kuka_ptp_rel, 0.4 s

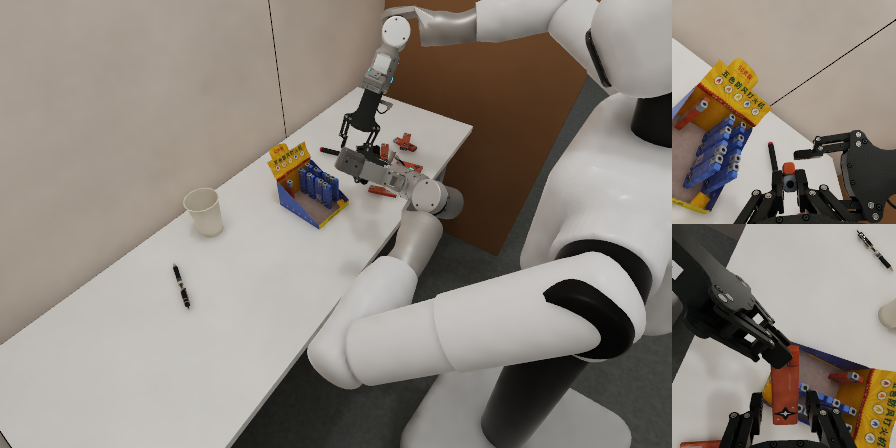R joints 110 31 -118 -65 53 -13 64, 509 -58 210, -5 62 -78, 88 40 27, 40. L joints -54 27 83 -115 -84 -43 64, 484 -17 218, 94 -24 -23, 4 -62 79, 12. Camera 64 535 750, 44 -51 -74, -77 -64 -1

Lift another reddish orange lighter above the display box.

R: PTP_REL {A1 1.77, A2 4.73, A3 -1.36, A4 -0.18, A5 -2.60, A6 -2.77, A7 2.27}
R: GRIP(39.9)
L: PTP_REL {A1 0.89, A2 1.65, A3 -2.30, A4 -0.50, A5 -1.75, A6 2.88, A7 -1.05}
L: GRIP(0.0)
